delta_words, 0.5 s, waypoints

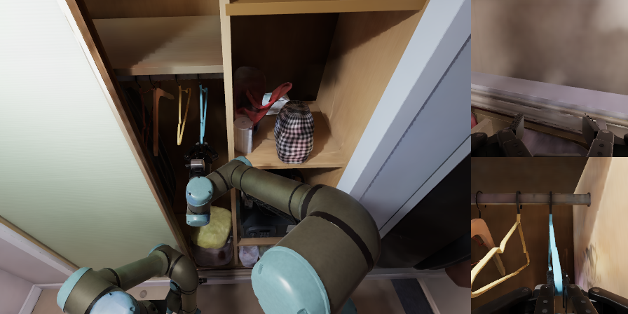R -141 598 658, -2 -21 98, 100 0 3, 9. L -272 1713 456, 31 92 26, -94 33 -5, 70. Camera 1962, -2 73 69, 100 2 0

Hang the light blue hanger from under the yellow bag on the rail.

R near 11 tipaway 0 open 35 L right 0 tipaway 1 close 1
